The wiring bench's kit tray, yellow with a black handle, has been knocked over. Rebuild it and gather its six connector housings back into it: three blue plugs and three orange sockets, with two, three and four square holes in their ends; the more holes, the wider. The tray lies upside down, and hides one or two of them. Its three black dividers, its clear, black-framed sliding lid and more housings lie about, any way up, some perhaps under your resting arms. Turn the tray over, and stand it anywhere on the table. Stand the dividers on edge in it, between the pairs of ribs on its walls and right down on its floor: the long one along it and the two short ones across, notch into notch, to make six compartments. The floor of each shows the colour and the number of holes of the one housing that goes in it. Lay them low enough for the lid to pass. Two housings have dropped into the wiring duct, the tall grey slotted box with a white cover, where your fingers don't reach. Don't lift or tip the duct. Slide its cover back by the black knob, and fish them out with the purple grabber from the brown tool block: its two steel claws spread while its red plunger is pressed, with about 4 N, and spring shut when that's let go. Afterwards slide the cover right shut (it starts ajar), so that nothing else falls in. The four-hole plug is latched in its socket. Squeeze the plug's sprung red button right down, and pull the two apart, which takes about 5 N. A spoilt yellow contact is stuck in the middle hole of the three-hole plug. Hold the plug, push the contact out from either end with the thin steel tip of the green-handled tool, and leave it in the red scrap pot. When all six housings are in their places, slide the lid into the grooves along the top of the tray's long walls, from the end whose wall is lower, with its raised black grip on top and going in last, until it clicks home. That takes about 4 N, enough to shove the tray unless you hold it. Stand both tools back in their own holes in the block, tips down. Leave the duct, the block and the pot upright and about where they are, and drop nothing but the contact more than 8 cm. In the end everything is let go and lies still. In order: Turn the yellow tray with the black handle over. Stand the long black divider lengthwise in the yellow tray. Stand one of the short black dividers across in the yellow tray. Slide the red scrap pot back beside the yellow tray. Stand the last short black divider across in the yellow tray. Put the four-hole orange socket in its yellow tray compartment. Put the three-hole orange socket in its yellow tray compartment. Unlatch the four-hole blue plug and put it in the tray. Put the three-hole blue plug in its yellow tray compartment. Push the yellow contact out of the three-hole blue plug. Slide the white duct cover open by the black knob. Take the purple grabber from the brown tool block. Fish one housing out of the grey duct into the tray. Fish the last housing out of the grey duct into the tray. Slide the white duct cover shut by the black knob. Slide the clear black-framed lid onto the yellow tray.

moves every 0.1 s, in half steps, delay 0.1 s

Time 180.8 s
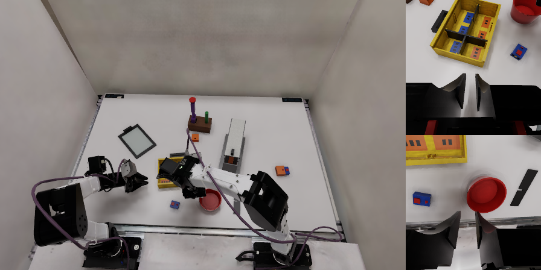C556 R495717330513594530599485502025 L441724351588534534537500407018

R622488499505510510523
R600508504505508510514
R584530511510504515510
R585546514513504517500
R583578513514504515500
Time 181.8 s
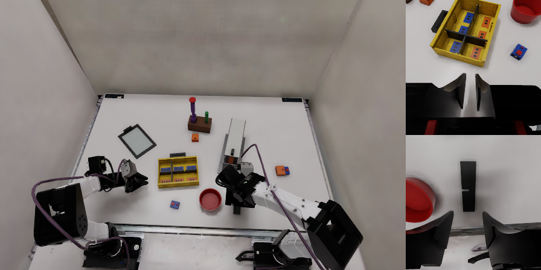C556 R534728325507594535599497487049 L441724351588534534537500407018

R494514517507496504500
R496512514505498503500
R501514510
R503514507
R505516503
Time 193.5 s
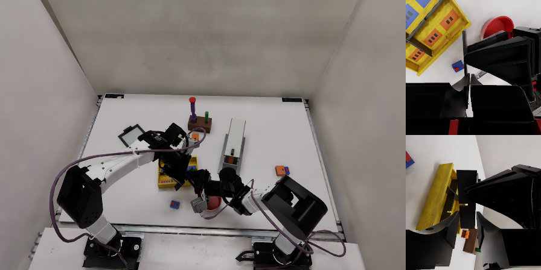C556 R482710345405523519484406532027 L478710341539592501578468446003

R500498500502500501517
hold
hold
hold
hold
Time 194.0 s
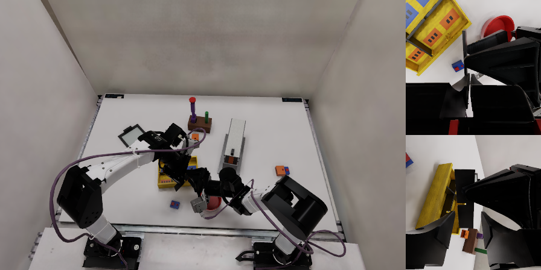C556 R482710345404522519485406531044 L478710341538592500578468446003

R516498489498498499500
R531498479
R545492471
R553492466497498498500
R540504473495498497500
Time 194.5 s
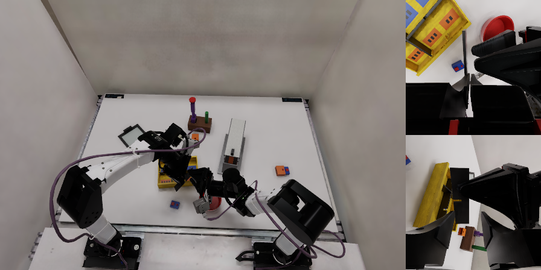C556 R485706344404519521487405529044 L478710341539592500578467446003

R524522475492496493500
R512538479487496490500
R511542481487496490500
R510540483487496490500
R510536483489496491500
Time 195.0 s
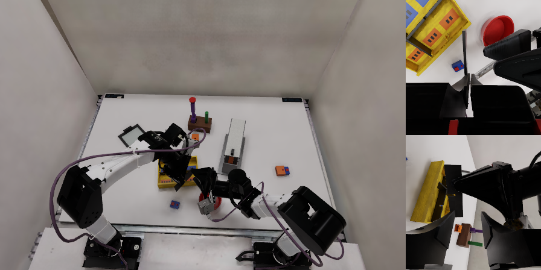C556 R488703343404517521489404527044 L478710341539592500578467446004

R509532485491496492500
R506522490494498494500
R503510495
hold
hold
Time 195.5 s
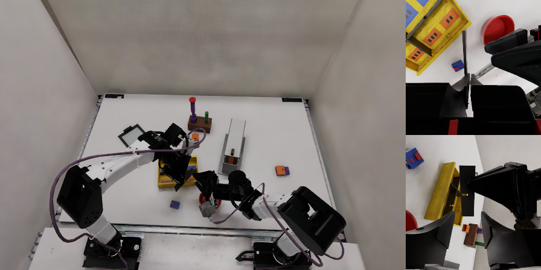C556 R489708340404522519484406532044 L478710340538592500578468446004

R499496502
R499496502
R499496502
R499496502
R499496502
R501498498484504507500 L493504519510494511498
R505502496468506511500 L485508537518488525498
R507504492446512516500 L478512564531480537498
R511506490432514520500 L478514583541474548498
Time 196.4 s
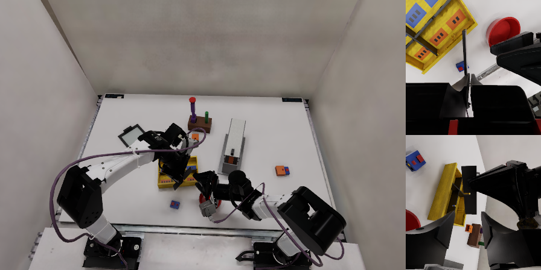C556 R489709340404523519486409538044 L476711343533594505581475446004

R512502488423516524500 L482518587546472548498
R513502487417518525500 L482518587547470547498
R511502486416518527500 L487520576541474536498
R509500485416516527500 L495518570537478527498
R509500485416516527500 L504526551528484515498
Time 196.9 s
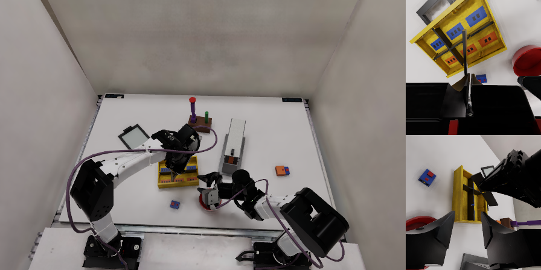C556 R492711339404521520501433574044 L473714354506596528588509453004

R511498486416514527500 L511532539520490505498
R512500484415514528500 L512538526513492501498
R510500483415514528500 L506548513506494501498
R510504483415512528500 L500548504502494504498
R508506484415512526500 L497540501501494505498
